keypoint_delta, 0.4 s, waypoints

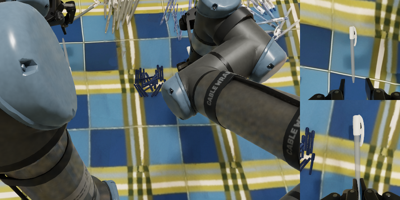R 119 788 410, 1 100 0, 98 -1 22, 7. L -263 759 540, 0 100 0, -97 0 -24, 35. Camera 844, -1 91 40, 100 1 0

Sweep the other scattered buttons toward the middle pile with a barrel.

R550541527504500500491501497 L500500500504500501496500499
